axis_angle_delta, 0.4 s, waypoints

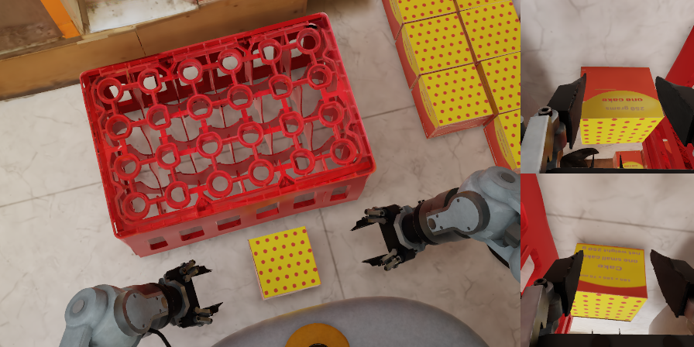R 260 -132 91, 4 48 -87, -99 -7 -8, 55. L 250 133 91, 9 -47 -88, 100 6 8, 55. Camera 162 73 1227, 23 -6 -97, -24 -97 0

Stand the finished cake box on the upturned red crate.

right position: -0.3 2.0 0.2; rotation: -0.14 0.99 0.04 2.5; gripper: 5.7
left position: -0.3 -2.0 0.2; rotation: -0.02 0.98 0.22 2.6; gripper: 5.7
